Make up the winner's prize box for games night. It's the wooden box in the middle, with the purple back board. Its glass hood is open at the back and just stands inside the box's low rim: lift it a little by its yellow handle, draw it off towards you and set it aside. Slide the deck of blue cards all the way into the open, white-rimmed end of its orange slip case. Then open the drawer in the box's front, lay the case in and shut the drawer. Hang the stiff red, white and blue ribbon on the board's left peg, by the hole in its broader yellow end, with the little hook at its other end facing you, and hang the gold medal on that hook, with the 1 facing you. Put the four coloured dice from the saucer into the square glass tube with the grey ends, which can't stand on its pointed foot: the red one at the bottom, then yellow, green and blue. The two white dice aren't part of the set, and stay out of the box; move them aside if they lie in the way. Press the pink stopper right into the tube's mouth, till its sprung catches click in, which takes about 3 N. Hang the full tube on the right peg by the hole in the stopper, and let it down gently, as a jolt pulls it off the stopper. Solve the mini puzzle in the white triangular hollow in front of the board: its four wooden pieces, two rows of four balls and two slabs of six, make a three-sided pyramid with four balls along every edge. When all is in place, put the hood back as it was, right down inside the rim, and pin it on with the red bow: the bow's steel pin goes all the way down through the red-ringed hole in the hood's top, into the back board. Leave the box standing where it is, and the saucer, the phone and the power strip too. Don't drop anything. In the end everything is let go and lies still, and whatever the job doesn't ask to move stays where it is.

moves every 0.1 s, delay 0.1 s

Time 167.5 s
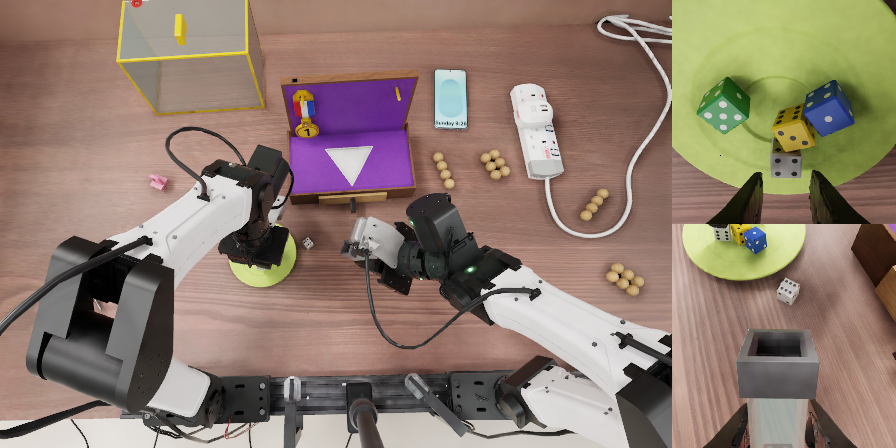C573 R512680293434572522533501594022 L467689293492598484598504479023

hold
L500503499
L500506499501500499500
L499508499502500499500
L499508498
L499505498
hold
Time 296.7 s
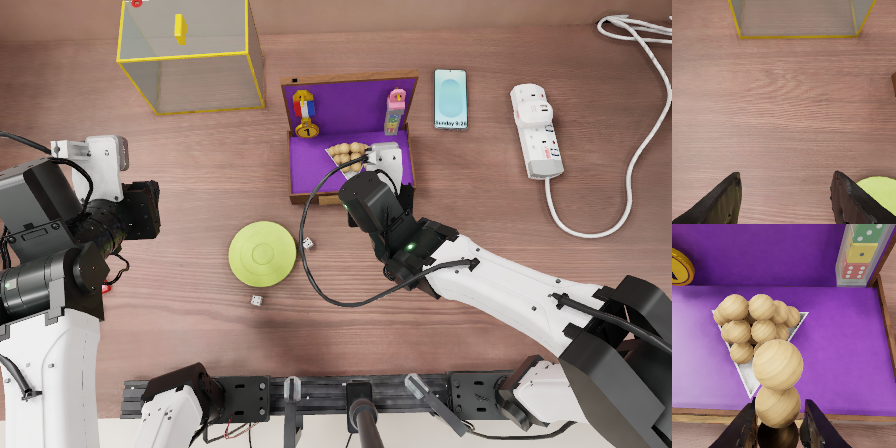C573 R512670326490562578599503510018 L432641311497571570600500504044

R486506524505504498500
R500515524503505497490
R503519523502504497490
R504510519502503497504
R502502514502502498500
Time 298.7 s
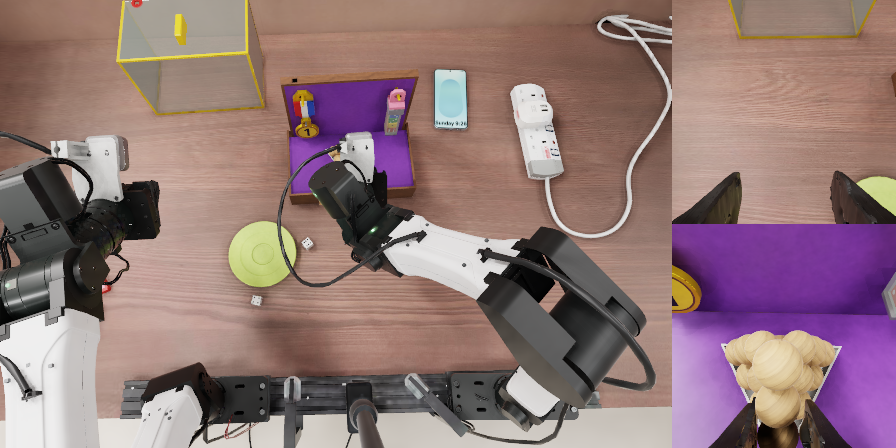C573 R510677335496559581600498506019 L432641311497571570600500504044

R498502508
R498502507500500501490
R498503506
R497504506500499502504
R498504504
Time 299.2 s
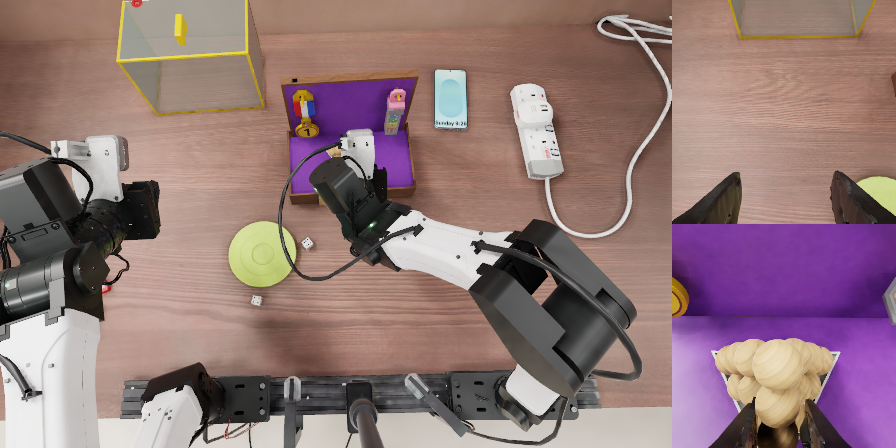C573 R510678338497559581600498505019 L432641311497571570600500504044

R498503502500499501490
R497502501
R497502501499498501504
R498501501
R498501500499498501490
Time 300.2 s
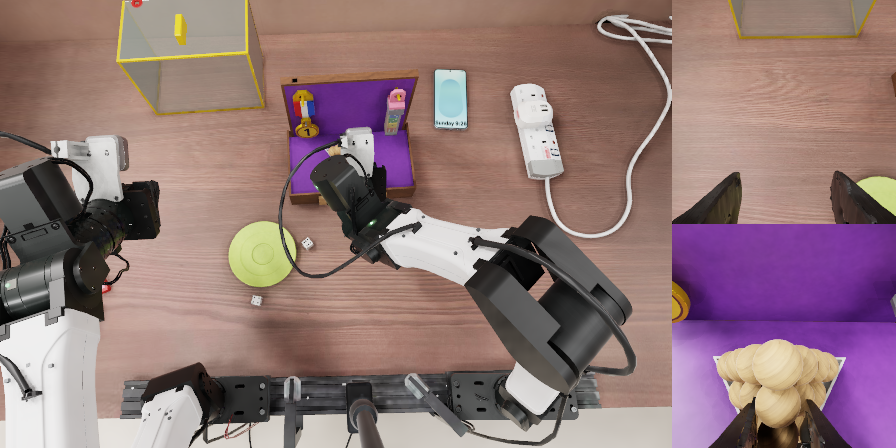C573 R509679339496558581600499506019 L432641311497571570600500504044

R500501499500500500504
R500501499500500500528
R500501499500500500527
R498502499499499501516
R497503499
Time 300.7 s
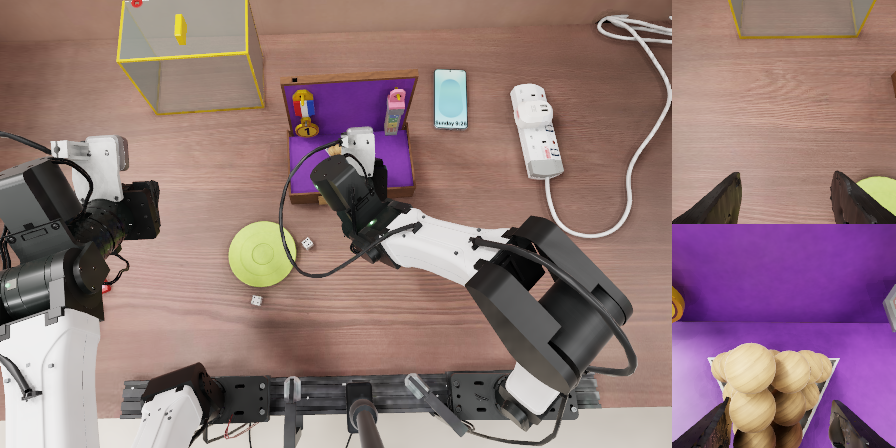C573 R509679338496559581600499506044 L432641311497571570600500504044

hold
R502498500
R502492492
R502486483502500499500
R501478481
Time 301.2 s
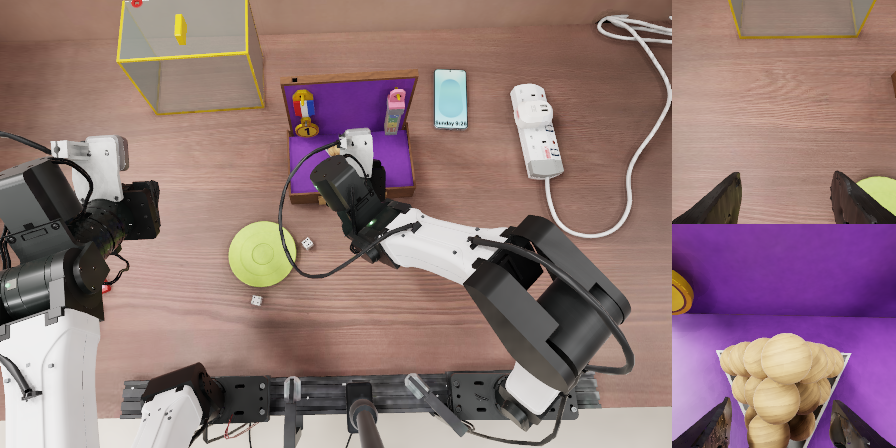C573 R509680338495560580600499507044 L432641311497571570600500504044

R500470482503500501500
R501475486503502502500
R505486488501503501500
R506494490500503500500
R505495492
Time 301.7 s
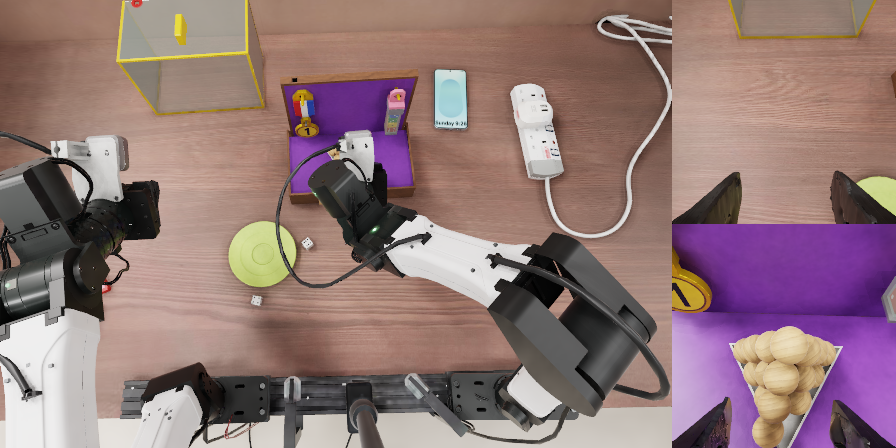C573 R509674334495560580600499507044 L432641311497571570600500504044

R504493493
R504494493
R504493493
R504494493
R503493495
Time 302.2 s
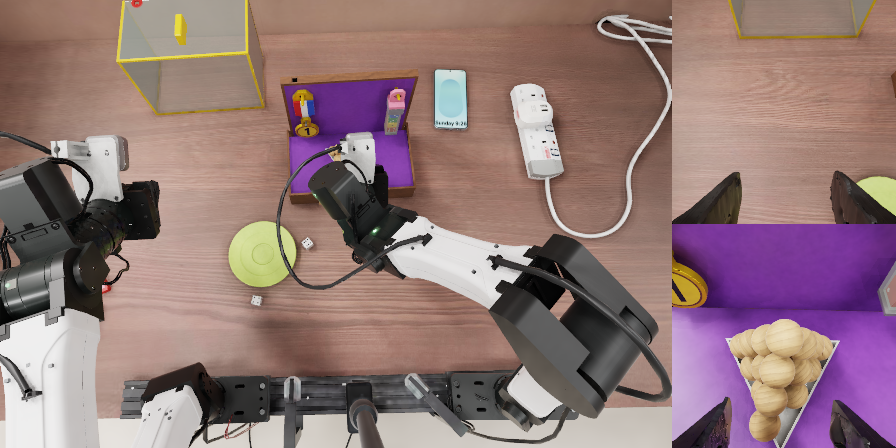C573 R509674333495560580600499507044 L432641311497571570600500504044

R502495497
R501498498
hold
hold
hold
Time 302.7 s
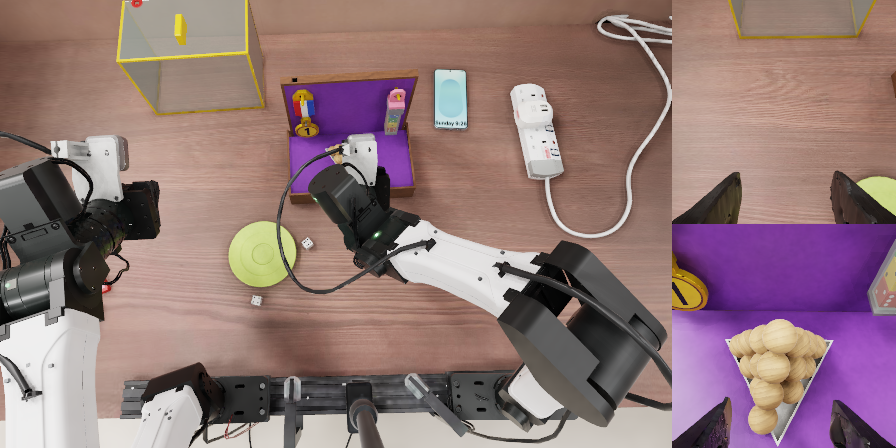C573 R510673332496559581600499505044 L432641311497571570600500504044

hold
R500505506499502502500
R499509511497503503500
R499512514497504504500
R496512514497503504500
R496513515496504506491
R495512514496505508491
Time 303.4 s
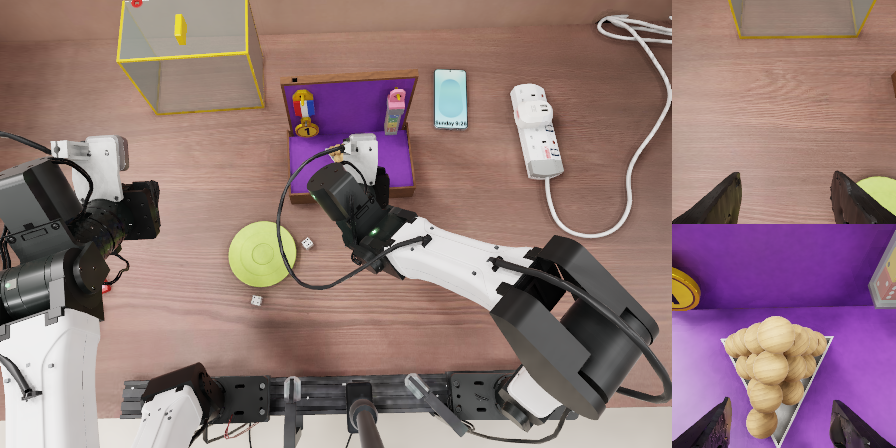C573 R510675333497560580600502502041 L432641311497571570600500504044

R495513514495506509495
R496514513495505509500
R495509513497504508500
R493505512499502507500
R492503511500501505500
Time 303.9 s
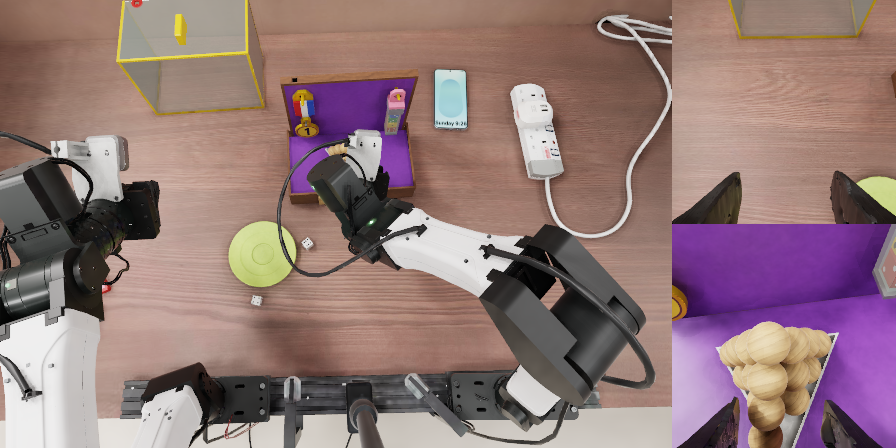C573 R509677335497563578599510496037 L432641311497571570600500504044

R494504510500500503500
R494504510
R495504509
R495505509
R495505509
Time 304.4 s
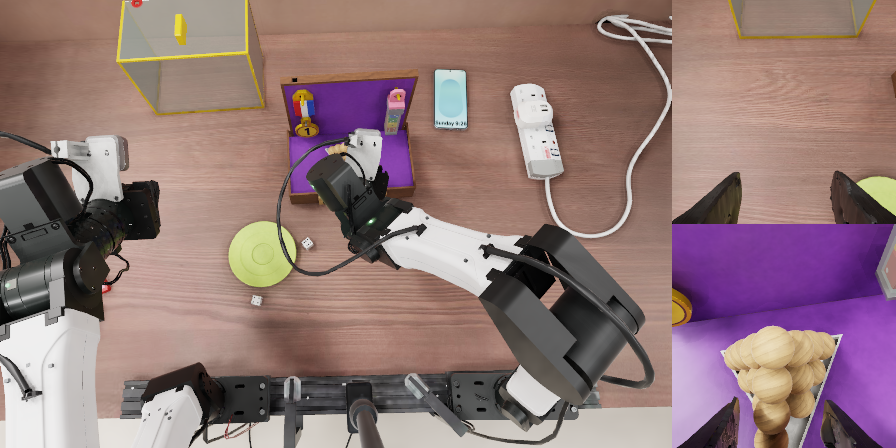C573 R509677336496562578599512495037 L432641311497571570600500504044

R497504507
R498502505
R498500503
hold
hold
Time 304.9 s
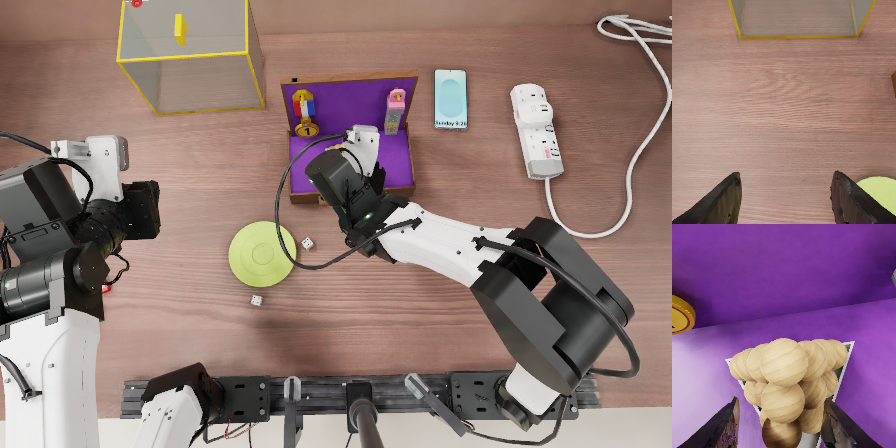C573 R508678338495563578599513495037 L432641311497571570600500504044

hold
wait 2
R501499500500500500475
R501499500500500500475
R500500500500500500488
R500500500500500500493
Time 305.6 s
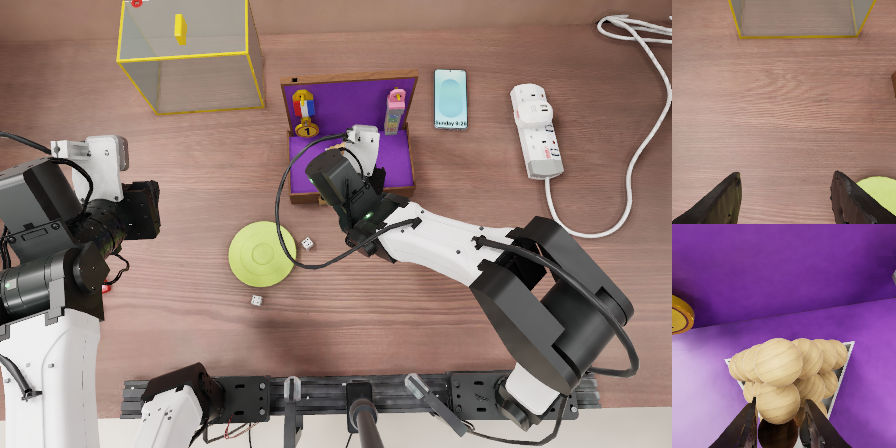C573 R508678338495563578599513495019 L432641311497571570600500504044

R500500500500500500493
R500500500500500500493
R501501493499499499490
R502502488498499498490
R503503484498498497504
R505503484498499497500
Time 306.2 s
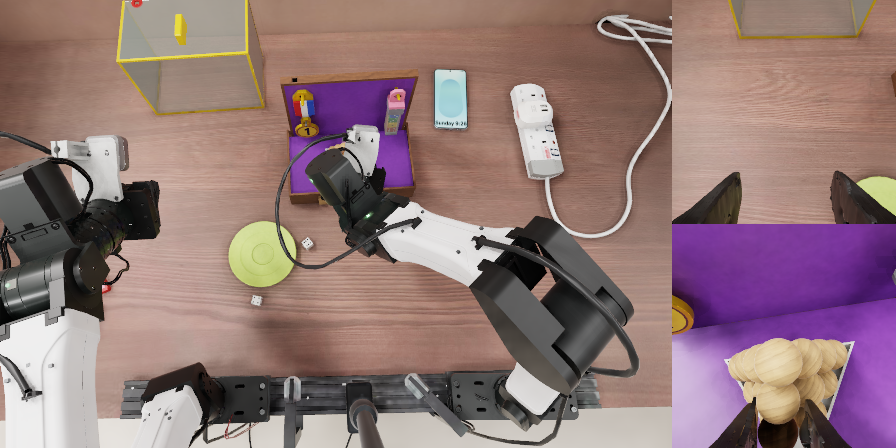C573 R508678338495563578599513495018 L432641311497571570600500504044

R508503485500497493490
R509503487502495490490
R507498492506492487504
R504494496508490485500
R505495496506492486490
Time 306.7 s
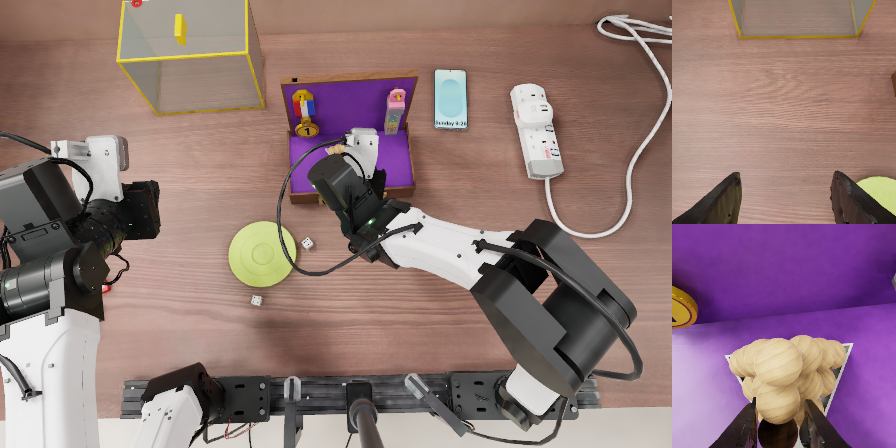C573 R508678337494560580600509500018 L432641311497571570600500504044

R505496494503495490490
R505499493501497493504
R505499493501498495500
R505499493501499496500
R505499493501499496490
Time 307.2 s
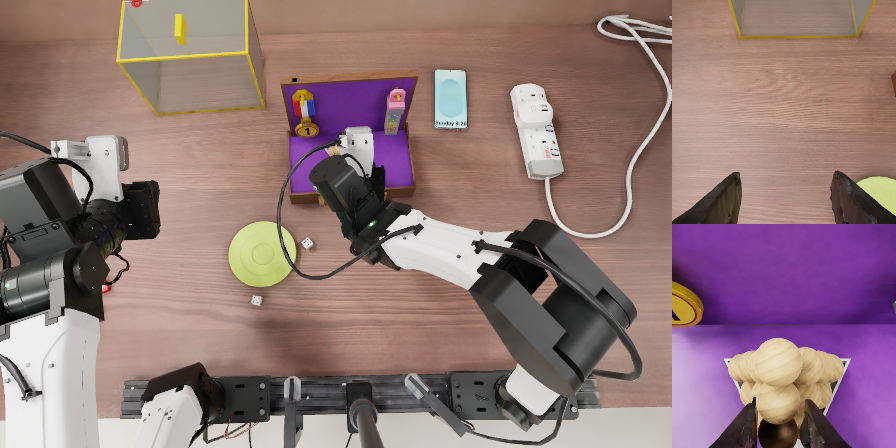C573 R509678338495558581600501506018 L432641311497571570600500504044

R503496494
R500494496501499499504
R500495498
R500497499500500500490
hold
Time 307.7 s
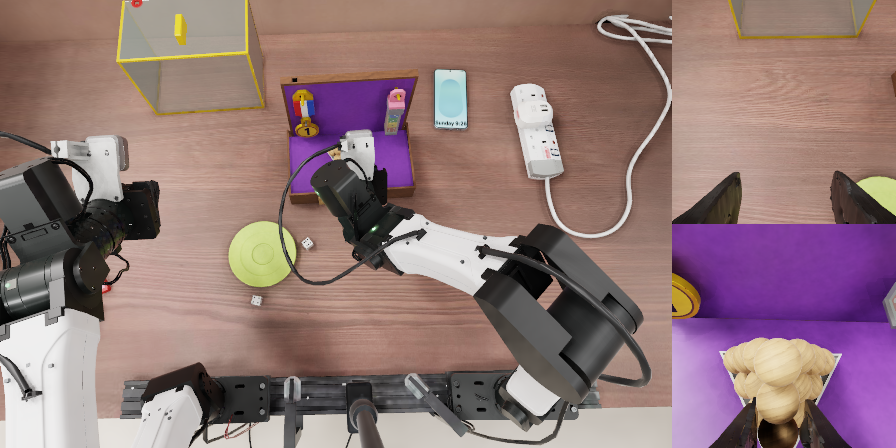C573 R509676337495557582600499507018 L432641311497571570600500504044

R500501499500500500504
hold
R500501499500500500490
hold
R500500500500500501504
